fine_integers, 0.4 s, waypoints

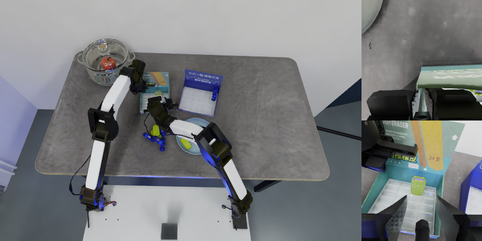R 489 62 83, 89 12 -44, 19 -97 12, 45. L 561 172 59, 34 0 -94, 3 -100 1, 2. Camera -106 -33 981, 47 -1 -88, 2 -100 2
48854,6212,8322,26452,3627,16554,4535,56095,17165,5874,30905,524,5391,183

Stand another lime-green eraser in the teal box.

42931,1120,9322,24781,11345,9000,4631,56025,17110,5876,30909,528,5414,22
